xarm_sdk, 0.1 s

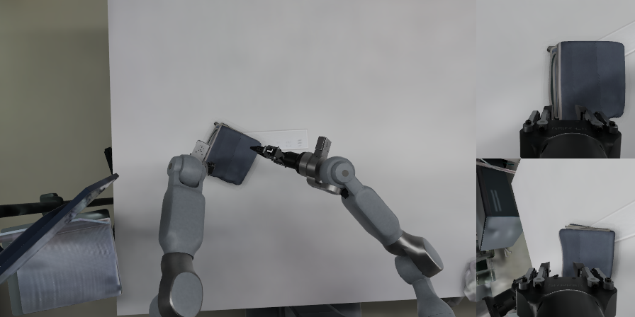R 644 213 182, 32 72 -61, -30 -54 -79, 41. L 627 387 102, 19 -10 -98, -49 -87 0, 41. Camera 521 280 1484, 8 0 -100, -6 -100 0
right.set_servo_cartesian([643.9, 213.5, 182.0, -127.9, 2.5, -25.9])
right.set_gripper_position(342)
left.set_servo_cartesian([626.7, 386.7, 101.5, -180.0, -12.4, -29.1])
left.set_gripper_position(340)

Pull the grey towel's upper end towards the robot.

right.set_servo_cartesian([644.6, 211.7, 180.8, -128.1, 2.5, -26.1])
right.set_gripper_position(334)
left.set_servo_cartesian([626.1, 387.2, 101.6, -179.9, -12.2, -29.0])
left.set_gripper_position(336)
